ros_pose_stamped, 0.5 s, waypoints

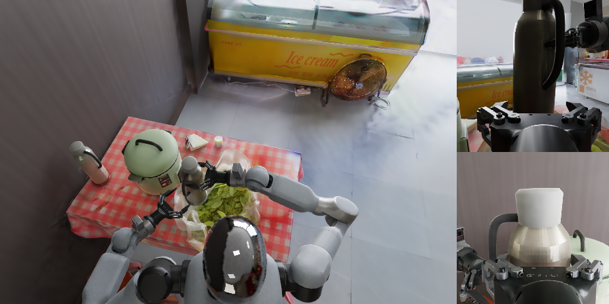R 418 180 398, 19 96 -19, 98 -19 0, 96. L 369 208 300, 71 -70 -8, -70 -71 0, 101. Camera -130 13 1384, 56 0 -83, 0 -100 0
right_pose: {position: {x: 0.4178, y: 0.1798, z: 0.3981}, orientation: {x: -0.595, y: -0.490, z: -0.491, w: 0.406}}
right_gripper: {position: 0.0964}
left_pose: {position: {x: 0.3692, y: 0.2085, z: 0.2997}, orientation: {x: 0.681, y: -0.280, z: 0.626, w: 0.257}}
left_gripper: {position: 0.1010}

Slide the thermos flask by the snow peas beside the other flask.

right_pose: {position: {x: 0.4179, y: 0.1799, z: 0.4014}, orientation: {x: -0.592, y: -0.489, z: -0.492, w: 0.409}}
right_gripper: {position: 0.0553}
left_pose: {position: {x: 0.3752, y: 0.2049, z: 0.2986}, orientation: {x: 0.681, y: -0.280, z: 0.626, w: 0.257}}
left_gripper: {position: 0.1018}
